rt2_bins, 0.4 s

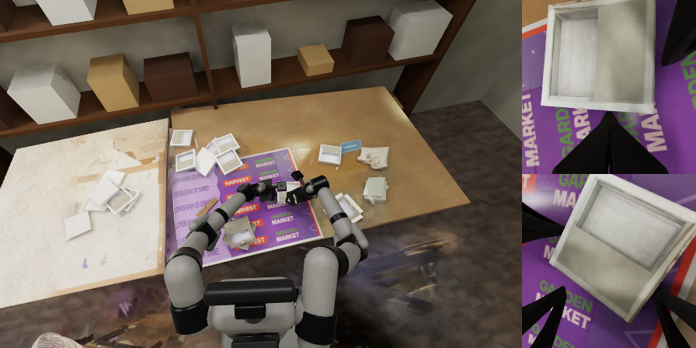R 520 -179 46, 21 41 -89, 45 -84 -29, 90. L 551 -84 32, 17 -52 -84, -98 1 -21, 0. Camera -104 -33 1212, 55 1 -83, -2 -100 -3

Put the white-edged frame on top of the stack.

0 127 128 137 128 127 128 0 129 128 139 128 128 128 255
